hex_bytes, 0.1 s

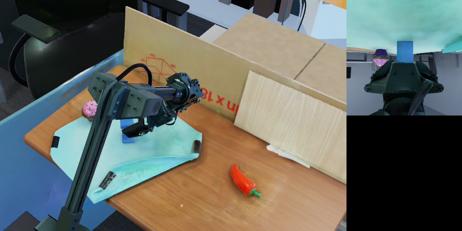R -96 681 644, -86 50 -8, 10 0 -100, 44. Camera 732, 0 71 70, 100 0 0

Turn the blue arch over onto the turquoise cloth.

7E57F37F38028D67DD097
